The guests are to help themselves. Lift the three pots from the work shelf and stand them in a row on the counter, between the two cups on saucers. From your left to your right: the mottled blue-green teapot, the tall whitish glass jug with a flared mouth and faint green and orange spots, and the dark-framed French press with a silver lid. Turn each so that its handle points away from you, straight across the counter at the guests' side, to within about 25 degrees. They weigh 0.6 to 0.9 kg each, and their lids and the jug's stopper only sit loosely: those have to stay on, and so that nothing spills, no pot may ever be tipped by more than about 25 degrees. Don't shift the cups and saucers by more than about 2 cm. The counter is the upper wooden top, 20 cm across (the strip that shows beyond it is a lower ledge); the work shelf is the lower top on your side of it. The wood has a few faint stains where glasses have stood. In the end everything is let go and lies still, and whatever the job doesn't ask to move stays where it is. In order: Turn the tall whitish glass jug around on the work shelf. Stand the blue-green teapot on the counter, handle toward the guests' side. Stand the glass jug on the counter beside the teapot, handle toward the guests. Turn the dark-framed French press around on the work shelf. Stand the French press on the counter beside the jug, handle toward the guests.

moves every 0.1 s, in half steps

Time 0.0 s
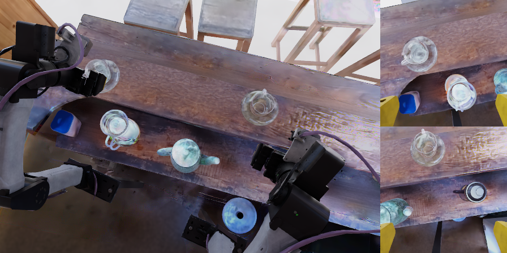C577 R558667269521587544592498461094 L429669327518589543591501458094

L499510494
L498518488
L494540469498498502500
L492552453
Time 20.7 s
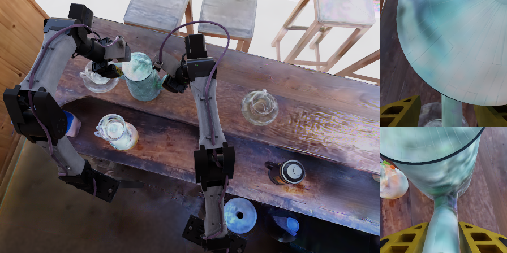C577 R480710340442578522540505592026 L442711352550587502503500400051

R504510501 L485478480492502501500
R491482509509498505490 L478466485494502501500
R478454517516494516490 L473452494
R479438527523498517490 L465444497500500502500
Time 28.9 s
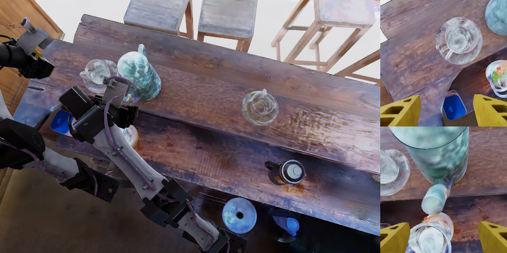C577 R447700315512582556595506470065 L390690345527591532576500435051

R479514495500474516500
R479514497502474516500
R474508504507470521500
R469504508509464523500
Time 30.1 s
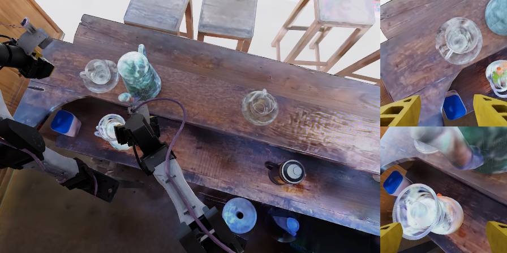C577 R453717303449565556586534538081 L390690345527591532576500435051

R479506477570420537508
R481500476575422534506
R479508477579426530509
R480526472578430524506
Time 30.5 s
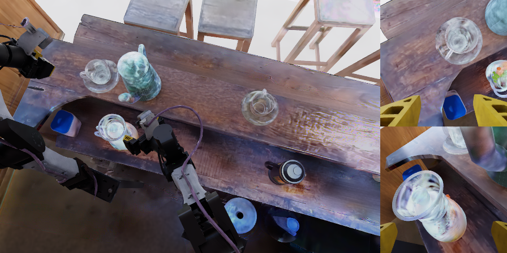C577 R454722301428546552568531566090 L390690345527591532576500435051

R478542471573436520500
R478546471573440518500
R467552478563450516500
R461558483552458511500
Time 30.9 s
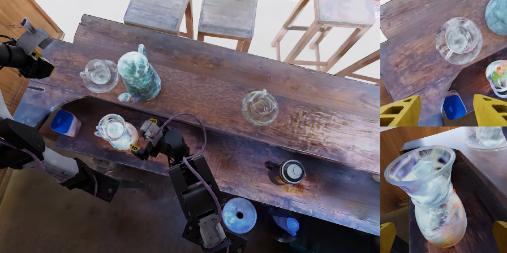C577 R453736299415530542548516586093 L390690345527591532576500435051

R450538491542466510500
R447518495534474510500
R458500488525478509500
R473500479517482506500
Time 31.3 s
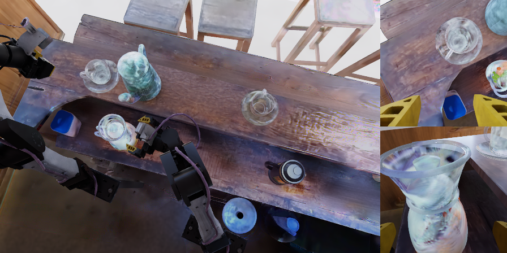C577 R447742301410522538539504592093 L390690345527591532576500435051

R491506477509488505500
R495512478505490503500
R497516478502490502500
R497518478500490502500
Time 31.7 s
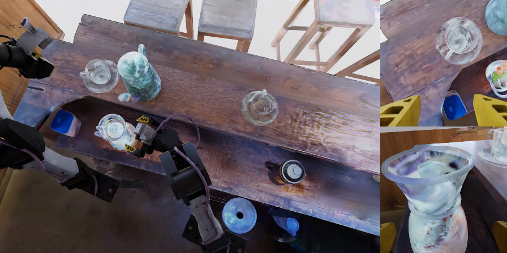C577 R446741301409520536537501593093 L390690345527591532576500435051

R497516480500492502500
R498508484500494502500
R499502490
R499500494
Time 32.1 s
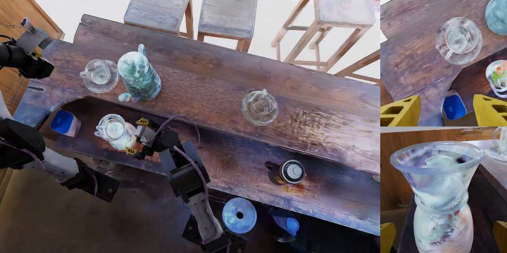C577 R445742299408518534534501594093 L390690345527591532576500435051

R499502496
R502504498
R502506498
hold
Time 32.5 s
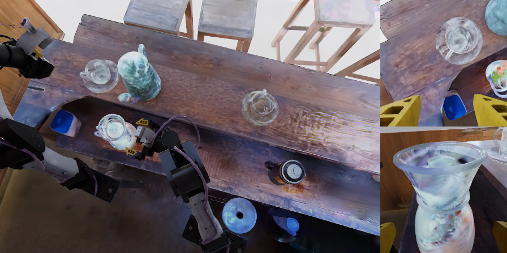C577 R446742298407518533534501594093 L390690345527591532576500435051

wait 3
R488506504498500498500
R477510507495498497500
R460510518495498497500
R452506531497498496500
R450506533
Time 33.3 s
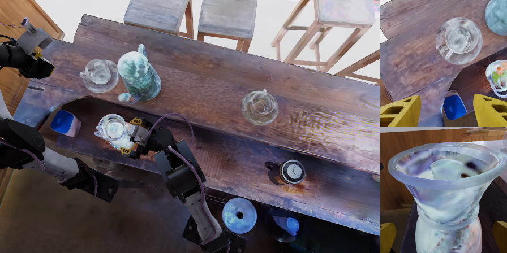C577 R440742299406519530531501595093 L390690345527591532576500435051

R452506531
R457510524495504497500
R459508522
R468506520496504499500
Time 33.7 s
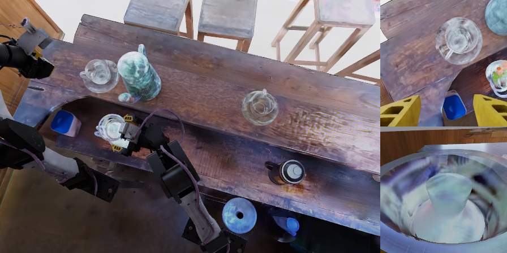C577 R431743302406519529529500596093 L390690345527591532576500435051

R476502519498504500500
R488500518
R494502515
R498500512
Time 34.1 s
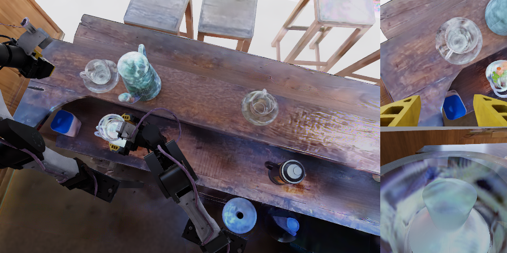C577 R429743303406518529529500596093 L390690345527591532576500435051

R498498512
R498498512
R498498512
R497498510
R499500506
hold
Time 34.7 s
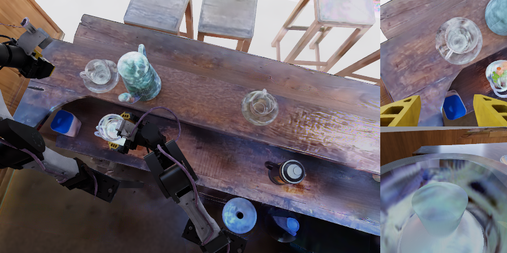C577 R429743304407519530531500595093 L390690345527591532576500435051

hold
hold
hold
hold
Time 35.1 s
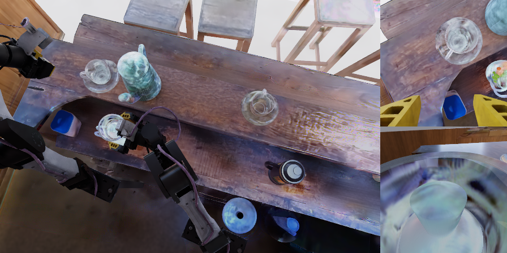C577 R429743304407519530531501595093 L390690345527591532576500435051

R500500500500498500460
R500500500500498500460
R500500500500500500460
R500500502500500500460
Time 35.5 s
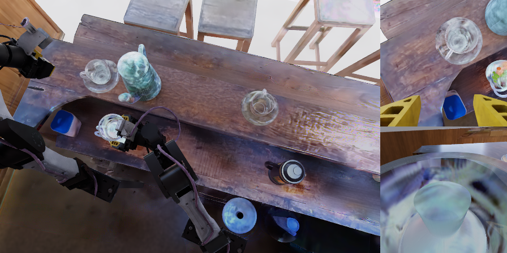C577 R429743304406519530530501595074 L390690345527591532576500435051

R500500502500500500460
R500500502500500500460
R497468505511500507490
R491436509522498515490
R489410512531496520490
R486386516537496523490
R489366520536500523490
R489346524536502523490
R509316525536516525490
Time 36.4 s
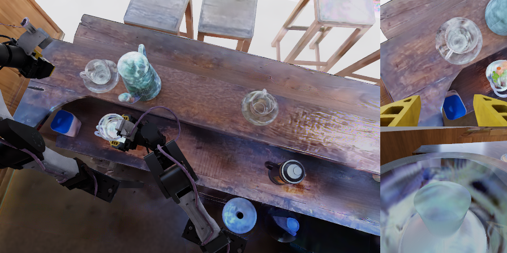C577 R429743304407520531532502595074 L390690345527591532576500435051

R527286523536528527490
R556260511539536531490
R572242506543540534490
R590240506547546534490
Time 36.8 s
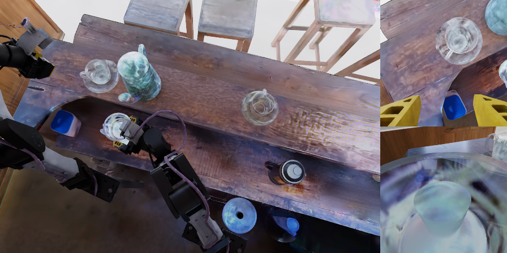C577 R439731301414525545548505588074 L390690345527591532576500435051

R602248508547550534490
R614262519547556532490
R616274524545558532490
R609284531547560532490
